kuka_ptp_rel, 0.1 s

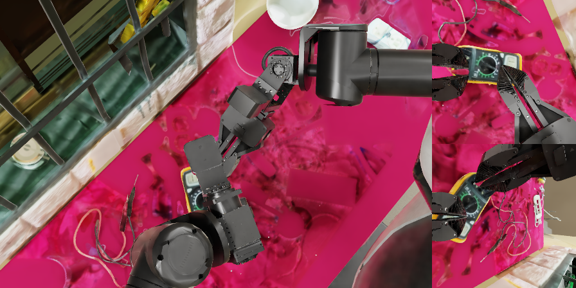R joints -15 -26 40 -94 1 14 56, 357 46 39, 0 82 -57, 100 0 1, 0. L joints -42 47 -72 -121 116 43 70, 289 79 54, 21 -15 -97, -46 -89 4, 9. Camera 170 220 978, 22 -24 -94, -74 -67 0

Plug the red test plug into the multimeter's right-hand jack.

L: PTP_REL {A1 0.06, A2 -0.06, A3 0.03, A4 0.08, A5 -0.01, A6 0.07, A7 0.01}
L: GRIP(0.0)
